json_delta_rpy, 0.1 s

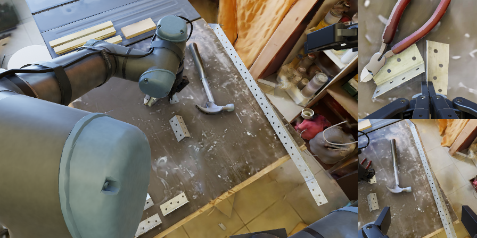R 369 -347 439, 49 -1 -87, -2 -100 -1, 87. L 539 -82 27, -1 0 -100, 24 -97 0, 2. Camera 91 -13 779, 43 -11 -90, -13 -99 6

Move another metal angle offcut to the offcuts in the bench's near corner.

{"left": {"position": {"x": -0.8, "y": 0.3, "z": 4.7}, "rotation": {"roll": 0.1, "pitch": 0.1, "yaw": 0.0}, "grip": 0.00}}
